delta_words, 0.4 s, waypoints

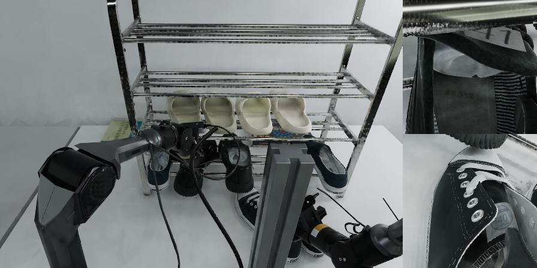R 228 596 502, -30 43 85, 86 -26 44, 25. L 3 535 632, 29 83 49, 95 -21 -21, 3. Camera 678, 0 56 83, 100 0 0

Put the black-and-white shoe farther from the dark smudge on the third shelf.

R right 3 tipaway 1 cw 1 close 3 L tipaway 0 close 3
